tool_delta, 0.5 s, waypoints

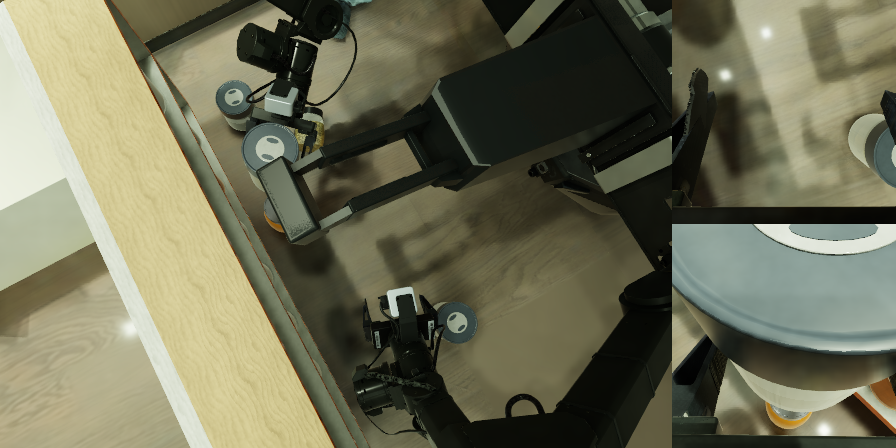R -105 707 235, -25 34 -91, -97 -5 24, 86. L 109 820 -8, -10 80 59, 98 -1 17, 101. Camera 1055, 0 98 18, 100 0 0

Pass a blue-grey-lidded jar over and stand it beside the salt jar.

R535635519440498525479 L393617517498504501501
